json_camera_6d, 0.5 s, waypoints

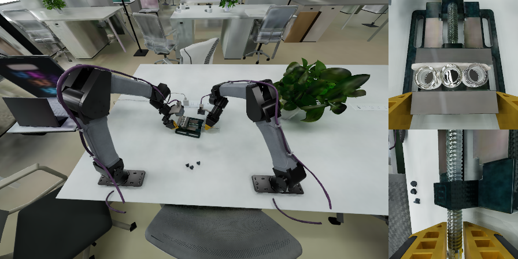R 73 -9 634, -51 85 14, 17 -7 98, 13. L -91 -50 655, 63 55 54, -25 81 -53, 80. Camera 554, -2 -55 -83
{"right": {"position": [0.073, -0.009, 0.634], "rotation": [-0.847, -0.521, 0.108, 0.167, -0.068, 0.984], "gripper": 0.013}, "left": {"position": [-0.091, -0.050, 0.655], "rotation": [0.732, -0.201, -0.652, -0.253, 0.808, -0.533], "gripper": 0.080}}

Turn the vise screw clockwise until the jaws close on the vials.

{"right": {"position": [0.067, -0.015, 0.633], "rotation": [-0.825, -0.555, 0.108, 0.164, -0.053, 0.985], "gripper": 0.027}, "left": {"position": [-0.092, -0.049, 0.654], "rotation": [0.733, -0.193, -0.652, -0.257, 0.809, -0.528], "gripper": 0.070}}
